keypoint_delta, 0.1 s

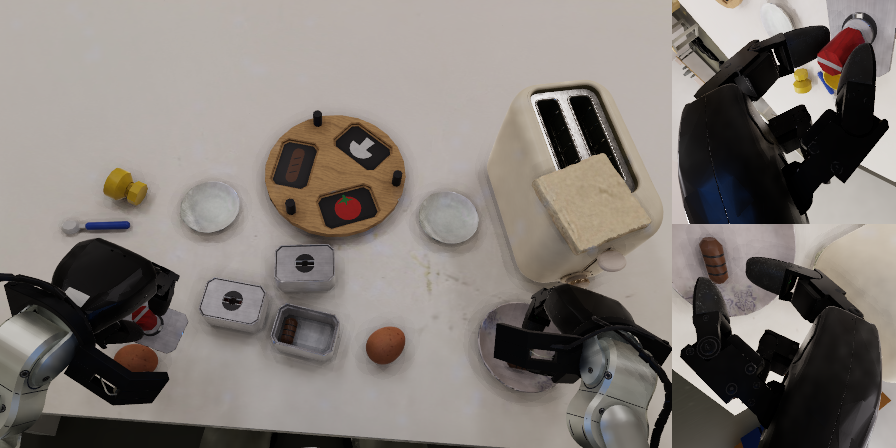R 240 631 147, -20 95 -24, 6 26 96, 27, tips 5 67 131, 3 103 127, -40 44 61. L -214 564 169, -3 100 -5, -59 -5 -81, 18, tips -2 -74 129, -2 -98 132, -41 -42 56. Camera 677, 0 89 45, 100 0 0

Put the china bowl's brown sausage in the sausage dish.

R500500500502503505502500496t500501500i500499500 L500500500510501515489499486t500499500
